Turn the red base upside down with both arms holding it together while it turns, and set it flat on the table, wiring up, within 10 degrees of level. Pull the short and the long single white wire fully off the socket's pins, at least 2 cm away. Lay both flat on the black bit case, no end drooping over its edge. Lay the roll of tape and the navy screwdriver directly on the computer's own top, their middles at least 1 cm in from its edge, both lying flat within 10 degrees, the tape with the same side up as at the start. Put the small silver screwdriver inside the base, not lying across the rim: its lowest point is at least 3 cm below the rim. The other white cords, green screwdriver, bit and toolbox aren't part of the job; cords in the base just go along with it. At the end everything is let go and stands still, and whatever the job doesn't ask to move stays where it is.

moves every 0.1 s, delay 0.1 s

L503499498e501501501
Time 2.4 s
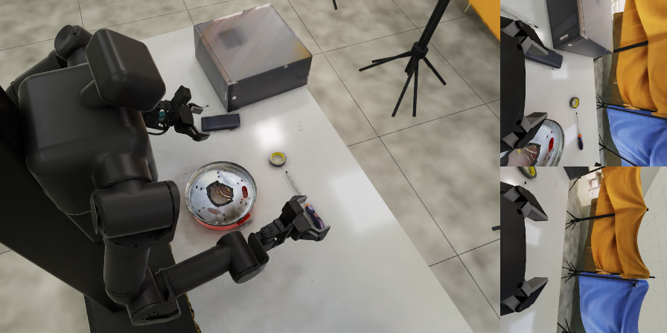C558 R555756372582524552554500416107e436724303 L466758453580555522527500404107e344700420

L511495491499501497500e503504505
L523489482497503493500e506508510
L532485472496505490500e510512515
L538481464495506488500e514516519
L541477456493508486500e517517524
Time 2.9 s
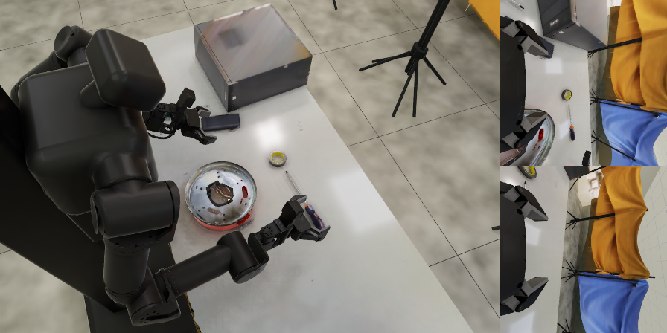C558 R555756372582524552554500416107e436724303 L476753445587547517522494403107e347703424

L540474450492509486500e521518528
L535474447491509487500e523517531
L530475444491509488500e526516534
L521479445491509490500e528513536
L512485448491510492500e529509538
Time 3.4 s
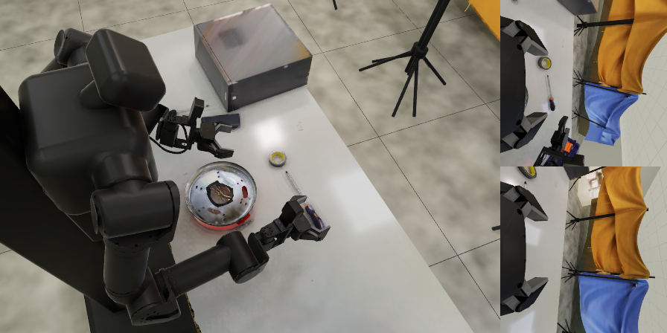C558 R555756372582524552554500416107e436724303 L494739418597525497504474403107e359711441

L504494454492509495500e529505539
L497503463494508499500e530501539
L490512472495507502500e528497539
L485520484497505504500e526492538
L481528496499503507500e524489537
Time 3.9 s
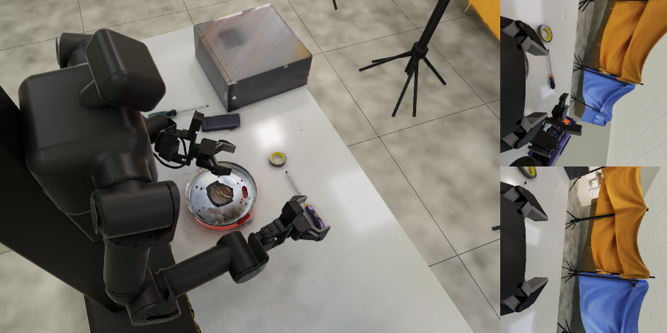C558 R555756372582524552554500416107e436724303 L492742402596523484493463407107e372711460

L478532508501500508500e522486535
L477534518503498509500e519483531
L476535526504498510500e515482528
L478532533505496509500e512481525
L479529536505495508500e509483521
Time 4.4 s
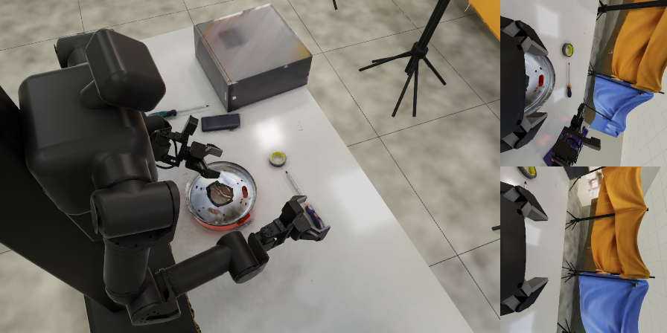C558 R555756372582524552554500416107e436724303 L481759413592539490504467406107e380703475

L481524534505495508500e507484517
L484519531505495507500e505486513
L488513524504497504500e503490509
L493508515502498502500e502494505
L497503507e501498502
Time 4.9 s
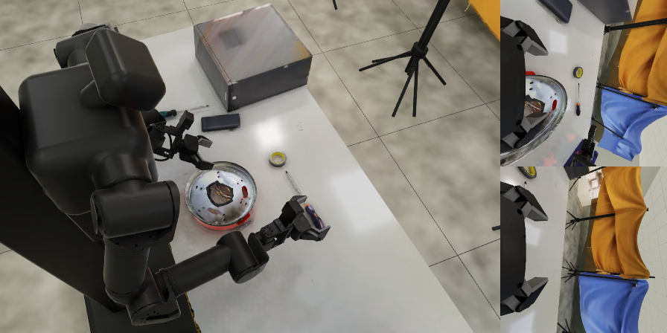C558 R555756372582524552554500416107e436724303 L473768426588548499514474405107e382697481

hold
hold
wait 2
R499498503e500500499
R495494510501500498500e502499496
R489489520503499496500e503498492
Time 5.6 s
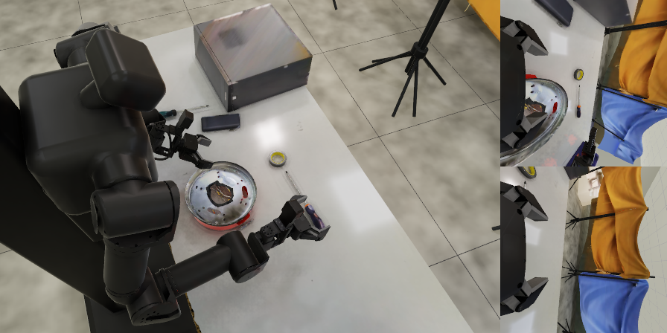C558 R555755373583522552553499415107e436723302 L473768427588548500514474405107e383697482

R481487529504498496500e505498489
R473487534505498497500e506496485
R463487536507499498500e507495482
R454490533507499500500e507494480
R445497528508499503500e508492478
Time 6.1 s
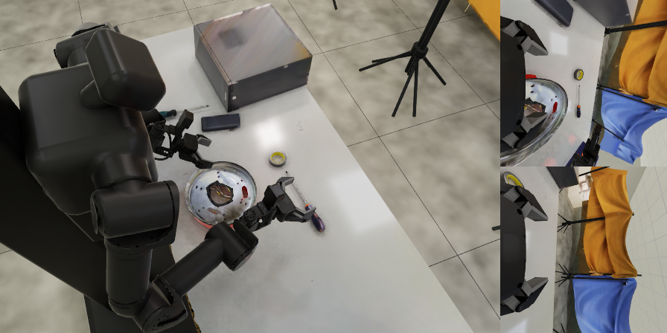C558 R541748387584513553553506415107e440721294 L473768427588548500514474405107e383697482

R439504519507501506500e508491477
R434513509506502510500e508490476
R433519499505502513500e508489476
R433526488502503515500e507488476
R435528479499504516500e506487478
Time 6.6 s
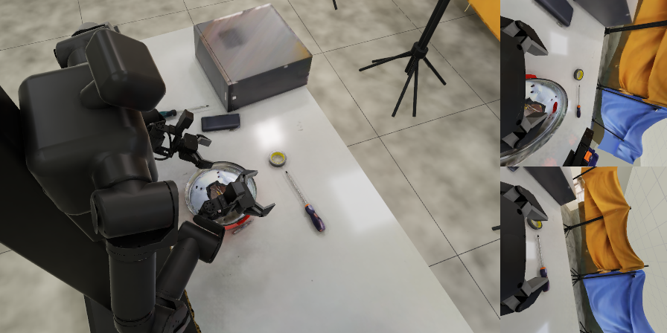C558 R511754388585523548543523413107e444716283 L473768427588548500514474405107e383697482

R439529473497505516500e506487480
R445527470496505515500e506488482
R454522471496504514500e505489485
R467515477497503510500e504491489
R480509485498502506500e502495494
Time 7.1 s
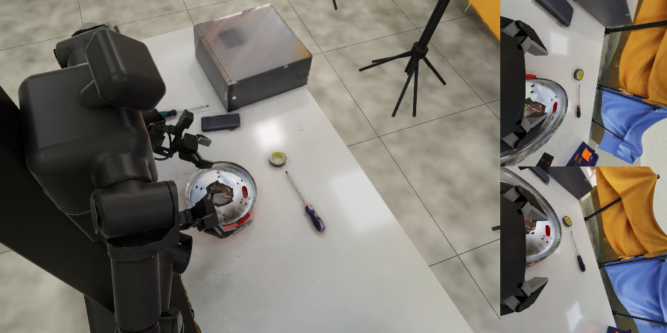C558 R488766374581545538529526408107e446711275 L473768427588548500514474405107e383697482

R490504494e501498497
R497501499
hold
hold
hold
R503508500500500500460 L504509500500501500460
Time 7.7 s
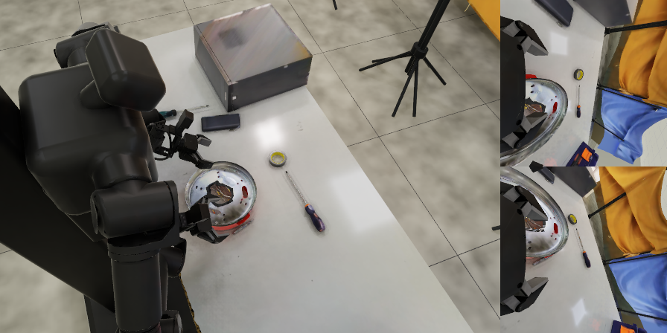C558 R485767371579549537527526407107e446711275 L473768427588548500514474405107e383698481

R506517500500500500460 L507518499500502500460
R507522500499501500460 L510523500501502500460
R508523500499501499460 L511522501501501500460
R507518500500501499466 L509518501500501500466
R506515499500501500477 L507514500500501500478
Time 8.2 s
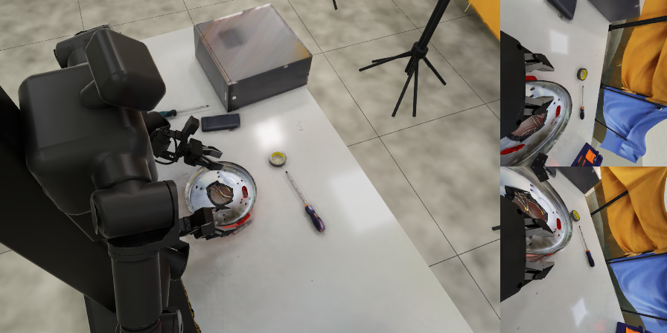C558 R487777371580548536527526407041e446713278 L477777426587549497512474404040e385702479

R504508500500500500460 L504509501500500500460
R503504500500500500466 L503504500500500499466
R503502500500500500478 L502503500500501499479
R502503500500500500494 L501503500500501500495
R502502500500500500494 L500503500501500501495
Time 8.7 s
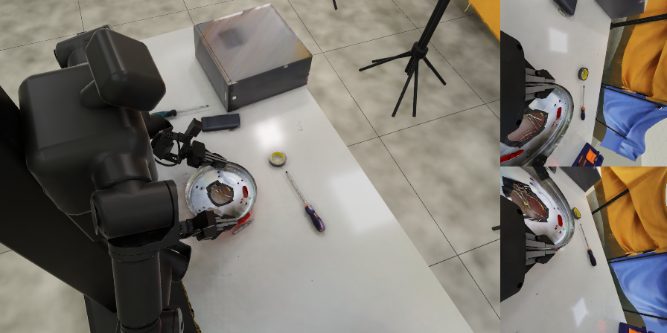C558 R488779372580548536527526407006e445714279 L478779427588548496510473404006e386704477

R501502500499500500494 L500503499501500501495
R501502500 L500503499
R501502500 L499503499
R500502500 L499503499
R500502500 L499503499
R500502499 L499503499
R500502499 L499503499
R500502500 L499503499
R500502500 L499503499
R500502500 L499503499
R500502499 L499503499
R500502499 L499503499
R506496502498499505494 L503498501499499505494
R512490504497498509494 L507493503497498510494
